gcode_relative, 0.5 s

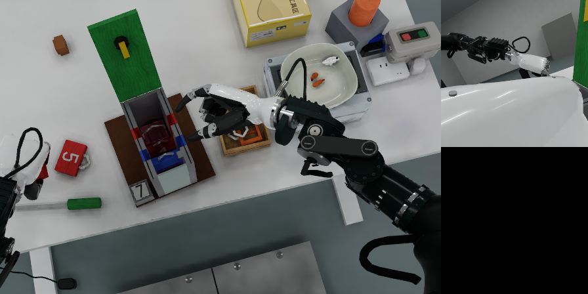R 474 -35 221, -8 99 13, 91 12 -40, 64, tips -27 112 162, -28 192 176, -33 125 126, -53 131 115, -72 137 105. L 495 249 88, -4 -10 -99, 93 -37 0, 29, tips 29 117 194, 31 183 204, 39 130 153, 60 135 147, 81 139 140. Camera 155 -14 1118, 28 -7 -96, -25 -97 0

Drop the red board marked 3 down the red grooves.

T1 G91 G1 X-17.4 Y2.3 Z12.8 A11.3 B15.7 C5.0 S52.7
T1 M100 (index) -1.3 -4.4 0.9
T2 G91 G1 X-13.5 Y-44.9 Z45.6 A-19.9 B7.4 C-2.4 S7.5
